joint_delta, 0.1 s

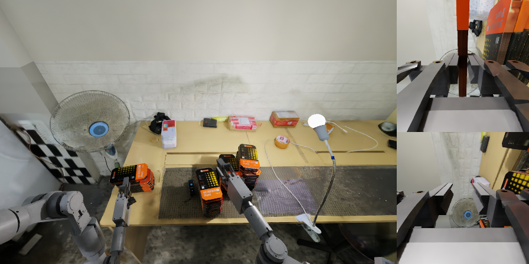R joints 102 -89 -132 -90 116 -42 -9, 569 -94 325, 93 34 -14, -14 -3 -99, 33. L joints 43 86 65 -65 -8 112 -88, 599 361 157, 98 17 2, 2 -3 -100, 14. Torso joints 147. Base. Camera 103 0 920, 76 0 -65, 0 -100 0

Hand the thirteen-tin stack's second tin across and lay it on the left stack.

R526469522507614450395501 L500500500500500500500486 B500500500
